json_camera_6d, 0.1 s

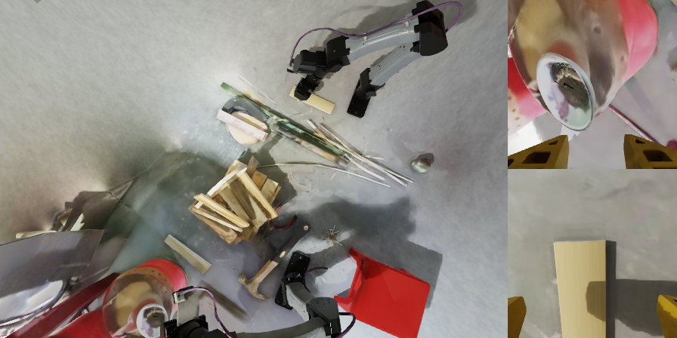R 199 -335 1010, -23 5 97, 47 -87 16, 86. L -204 404 660, -59 19 78, 80 3 60, 33. Camera 1007, 0 -16 -99
{"right": {"position": [0.199, -0.335, 1.010], "rotation": [-0.852, -0.494, -0.174, 0.472, -0.868, 0.155], "gripper": 0.086}, "left": {"position": [-0.204, 0.404, 0.660], "rotation": [-0.092, -0.982, 0.164, 0.800, 0.025, 0.599], "gripper": 0.033}}

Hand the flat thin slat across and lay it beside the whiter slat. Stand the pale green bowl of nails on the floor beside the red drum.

{"right": {"position": [0.197, -0.327, 1.005], "rotation": [-0.861, -0.478, -0.173, 0.438, -0.870, 0.224], "gripper": 0.087}, "left": {"position": [-0.217, 0.404, 0.650], "rotation": [-0.101, -0.981, 0.167, 0.760, 0.032, 0.649], "gripper": 0.033}}
